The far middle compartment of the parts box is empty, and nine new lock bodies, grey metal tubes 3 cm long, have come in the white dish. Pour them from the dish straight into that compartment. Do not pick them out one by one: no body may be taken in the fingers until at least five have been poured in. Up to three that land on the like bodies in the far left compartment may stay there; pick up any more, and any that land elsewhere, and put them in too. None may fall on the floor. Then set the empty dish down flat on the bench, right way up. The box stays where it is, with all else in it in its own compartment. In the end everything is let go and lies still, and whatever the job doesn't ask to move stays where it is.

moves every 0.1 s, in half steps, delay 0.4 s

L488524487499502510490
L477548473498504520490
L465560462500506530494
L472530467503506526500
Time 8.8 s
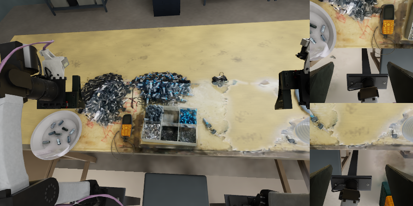C558 R593619318503591542600498498087 L417616326503588547600499495087

L470530469503508528490
L469540474504510532490
L468552466500510536494
L463554464499510540490
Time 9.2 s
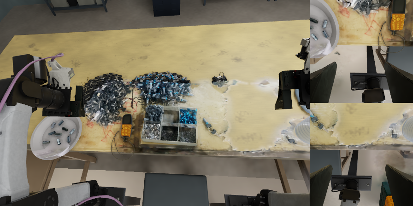C558 R593619318503591542600498498087 L414627320495590542599508494078

L460556465499510542490
L462548470499510538494
L462548470499510540490
L463552474499510544490
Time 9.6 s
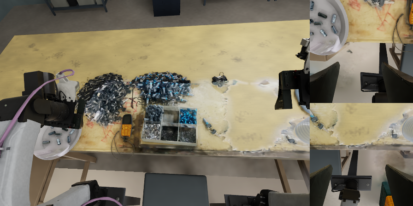C558 R593619318503591542600498498087 L410636316485589543597521490066

L467542476499508538494
L465542476497508543490
L463546480499508546490
L472536481499508538494
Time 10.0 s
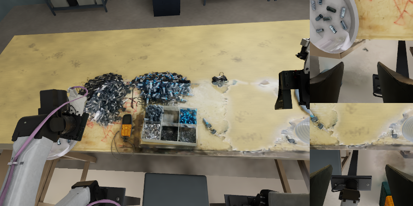C558 R593619318503591542600498498087 L405649311469585543590540484049

L468536484497506541500
L469538490499508544500
L474530487498506536500
L476524487496504537500
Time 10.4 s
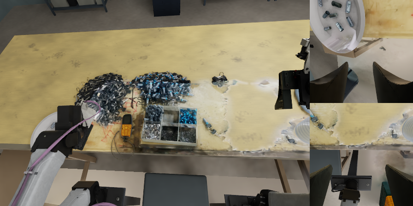C558 R593619318503591542600498498087 L401659306456579542580556478040

L480518498502504536500
L481522496500504536500
L481514492497502529500
L483508496497502527500
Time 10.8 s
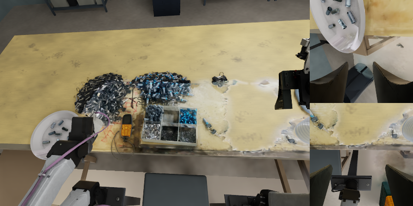C558 R593619318503591542600498498087 L398667305444571543568569474040

L488506501499502524500
L490508501499504522500
L492508499498502520500
L492506499500502518500
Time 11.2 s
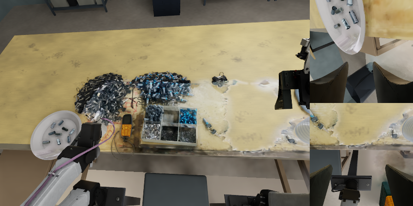C558 R593619318503591542600498498087 L397672304437564544558577472040

L492506501500502518500
L492506501500502518500
L494500501498502514500
L496494498499502510500
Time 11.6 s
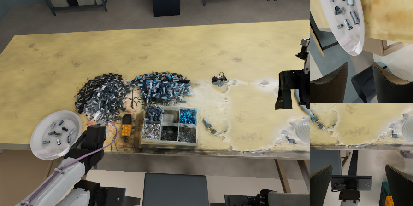C558 R593619318503591542600498498087 L395676304432558545549582470040

L498490502501500508500
L498490504
L500492504
L500490504
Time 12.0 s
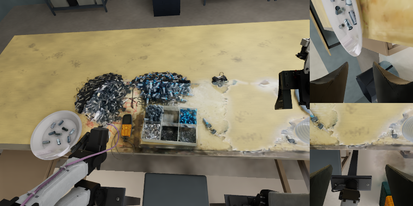C558 R593619318503591542600498498087 L395677304429554545544584468040

L500492504
L500494504
L500496504
L500498504
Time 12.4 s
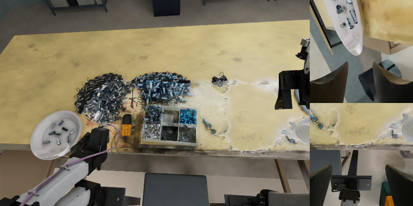C558 R593619318503591542600498498087 L395677304428553545543585468040

hold
hold
hold
L494520503502500498500
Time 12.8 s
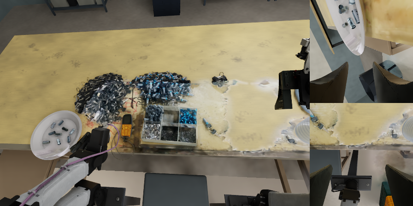C558 R593619318503591542600498498087 L394676304427552545542585469040

L487540506
L470552502496502498500
L458556499488502499500
L454544505484506500500
L461538507480508500500
